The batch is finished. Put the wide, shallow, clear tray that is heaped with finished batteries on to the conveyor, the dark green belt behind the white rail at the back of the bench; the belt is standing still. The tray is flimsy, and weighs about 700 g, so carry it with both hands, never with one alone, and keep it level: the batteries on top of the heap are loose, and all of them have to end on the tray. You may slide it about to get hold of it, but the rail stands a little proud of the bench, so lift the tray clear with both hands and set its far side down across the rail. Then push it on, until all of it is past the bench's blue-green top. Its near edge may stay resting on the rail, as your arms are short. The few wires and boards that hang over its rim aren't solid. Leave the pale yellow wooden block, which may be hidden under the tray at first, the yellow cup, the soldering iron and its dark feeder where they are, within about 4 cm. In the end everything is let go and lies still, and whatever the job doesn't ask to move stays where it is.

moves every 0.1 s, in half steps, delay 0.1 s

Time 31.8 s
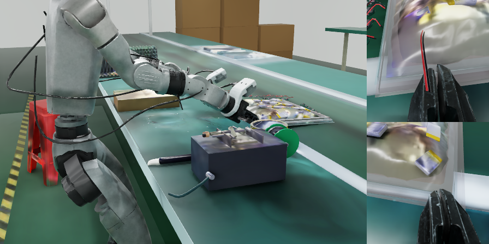C517 R553581524576553538545500411000e477540493 L540582571585552511513500401000e457542566

R511502502 L516500507
R500500500 L500500500500500500500
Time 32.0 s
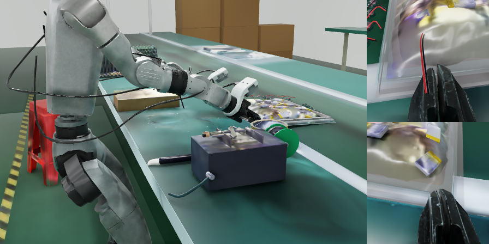C517 R554581524576553538545500411000e478539493 L540582572584552511513500401000e458541565

R500500500 L500500500500500500500
R502494502 L498492500
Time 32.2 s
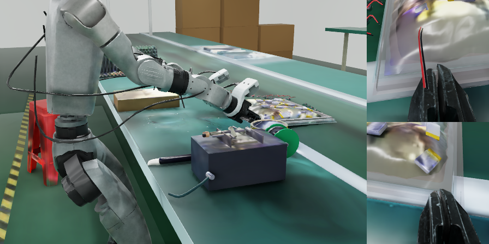C517 R553582524576553538544501410000e478539493 L540584571584553511513500401000e458541565

R505494503 L504488499
R502496502 L503494504
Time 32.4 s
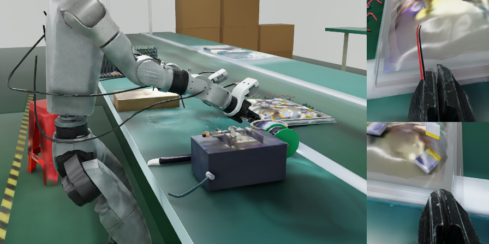C517 R554582524576554538544500410000e478539493 L540583571584552510513499401000e457542565

R502494502 L503494504
R502494502 L501496504
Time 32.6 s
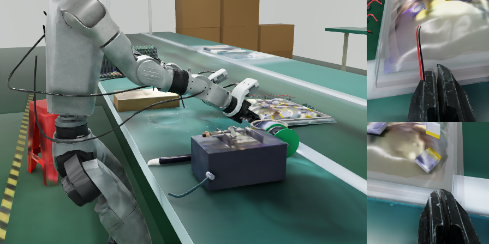C517 R554582524575554538544500410000e478539493 L540583571585552510512500401000e457542565

R504494501 L503496504
L502496502
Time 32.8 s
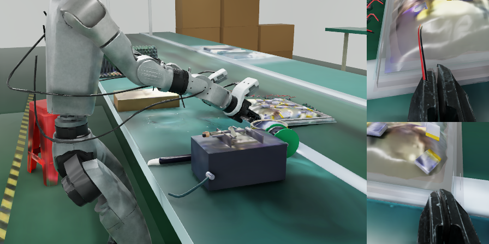C517 R554581524576553538544500410000e478538493 L540582571585552511513500401000e457542565

hold
hold
